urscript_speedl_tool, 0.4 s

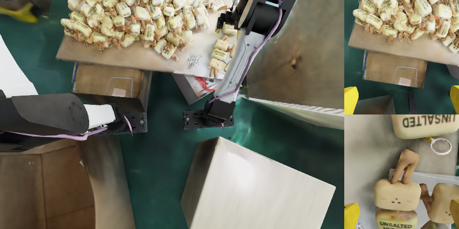R 307 654 517, -1 100 -3, 98 1 -18, 94. L -260 297 328, -5 89 45, 100 1 9, 94. Camera 736, 3 99 15, 100 -3 0

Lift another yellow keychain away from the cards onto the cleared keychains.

speedl(in_tool([-0.034, -0.011, -0.006, -0.01, -0.04, 0.06]), a=5) # right
rq_move(0) # right
speedl(in_tool([0.000, 0.000, 0.000, 0.00, 0.00, 0.00]), a=5) # left
rq_move(0) # left
